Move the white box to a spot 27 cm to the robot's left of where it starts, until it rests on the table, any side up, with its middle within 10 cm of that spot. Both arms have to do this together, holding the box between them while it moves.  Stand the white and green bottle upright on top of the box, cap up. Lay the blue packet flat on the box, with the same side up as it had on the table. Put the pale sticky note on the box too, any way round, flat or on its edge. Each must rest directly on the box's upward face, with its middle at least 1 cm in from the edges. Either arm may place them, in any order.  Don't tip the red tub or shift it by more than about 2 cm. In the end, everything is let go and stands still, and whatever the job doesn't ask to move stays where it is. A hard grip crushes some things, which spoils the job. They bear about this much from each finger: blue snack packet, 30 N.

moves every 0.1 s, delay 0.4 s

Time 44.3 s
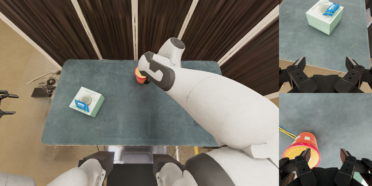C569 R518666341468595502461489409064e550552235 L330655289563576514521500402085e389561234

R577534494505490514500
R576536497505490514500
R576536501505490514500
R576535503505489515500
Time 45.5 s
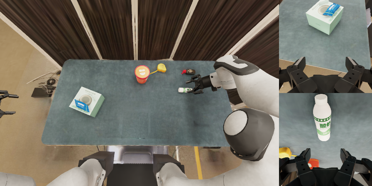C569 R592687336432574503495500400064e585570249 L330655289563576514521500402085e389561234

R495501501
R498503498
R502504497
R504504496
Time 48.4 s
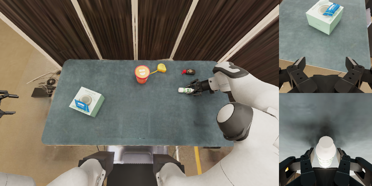C569 R597703337430571500499499400041e591585256 L330655289563576514521500402085e389561234

R498463499
R499446499
R499434498
R499447496
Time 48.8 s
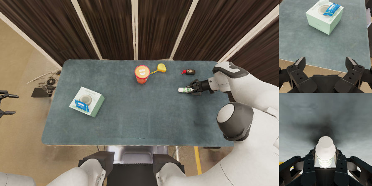C569 R597703337430571501499500400034e591584256 L330655289563576514521500402085e389561234

R499466493497502501490
R500485491497502501490
R500497491496501502490
R501500492496501502490
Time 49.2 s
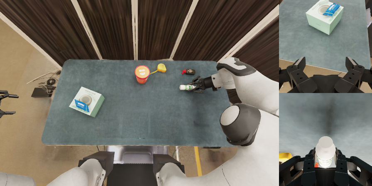C569 R597691339430571502500503400034e590579253 L330655289563576514521500402085e389561234

R503499495496501501490
R503498497497501501490
R503497499
R502498500
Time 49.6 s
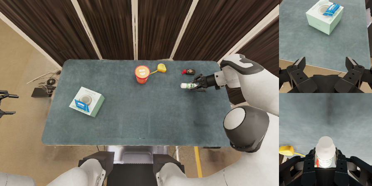C569 R596686338430571503499503400034e588574251 L330655289563576514521500402085e389561234

R502498501
R502499502
R502500501
hold
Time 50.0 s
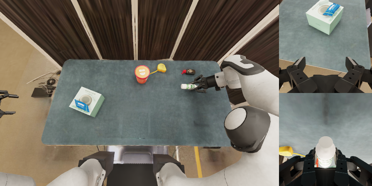C569 R596686337429570502498501400034e589574250 L330655289563576514521500402085e389561234

R501502500
R501503499
R500503499
R500502500
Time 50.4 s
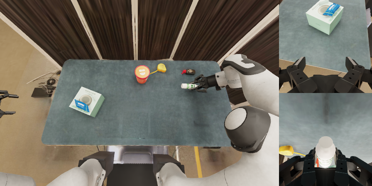C569 R596685337429570502498501400034e589574250 L330655289563576514521500402085e389561234

R500502500
hold
hold
hold
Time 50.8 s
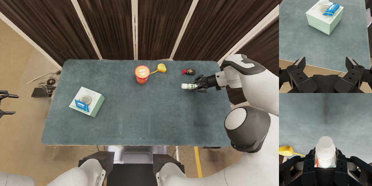C569 R597685337429571502498500400034e589574250 L330655289563576514521500402085e389561234

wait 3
R479482502503497495490
R459465504506494491490
R441448505509491487490
R428436502510490484490
R425432496511491483490
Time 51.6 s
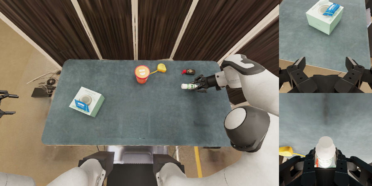C569 R597685337429571501498500400034e589575251 L330655289563576514521500402085e389561234

R427433491511491482490
R431437488511491483490
R434441488511492483490
R436445489511492484490
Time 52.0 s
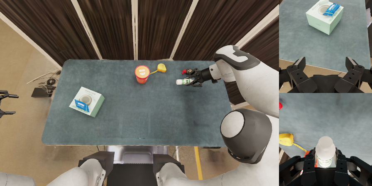C569 R582673343437577500508507401034e579565247 L330655289563576514521500402085e389561234

R436448490512492484490
R434456489512491484490
R432462487512491484490
R428472484512491484490
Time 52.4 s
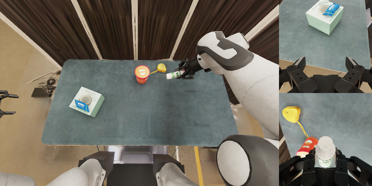C569 R559653344450587503521515403034e565552235 L330655289563576514521500402085e389561234

R426480481512491485490
R423490478512491485490
R422497476512491485490
R421501475512491485490
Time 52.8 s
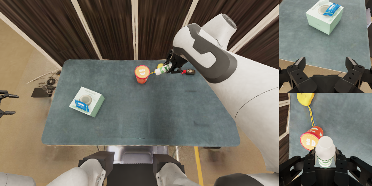C569 R538638344464593508534521408034e556546224 L330655289563576514521500402085e389561234

R421502475512491485490
R421502475512491485490
R421501476512490486490
R420501479512490487490
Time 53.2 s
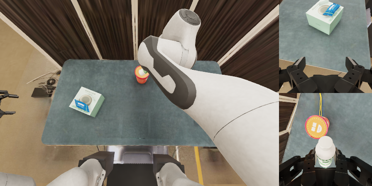C569 R513634341477596515547524415034e550544218 L330655289563576514521500402085e389561234

R418502482511489487490
R416504486510489487490
R413505488509489488490
R412506489509489487490
